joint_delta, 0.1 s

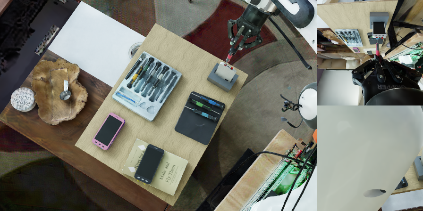R joints -65 44 25 -80 12 85 -142, 464 -325 490, -10 71 -70, -99 -13 1, 11. Camera 331 192 1643, 16 -17 -97, -74 -68 0

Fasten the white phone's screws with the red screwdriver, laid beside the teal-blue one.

R486482499462520532512489
